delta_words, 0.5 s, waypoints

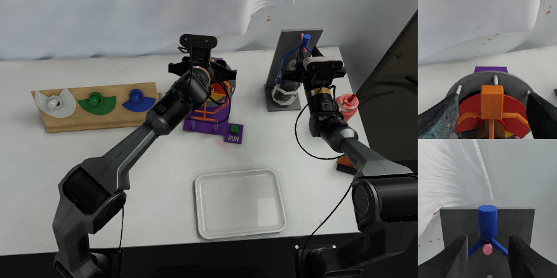R 260 597 528, -4 3 100, 100 0 4, 34. L -10 595 490, 13 60 79, 99 -1 -15, 57. Camera 871, -1 91 42, 100 1 0

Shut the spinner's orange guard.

R tipaway 0 close 1 L down 5 near 4 tipnear 1 open 1
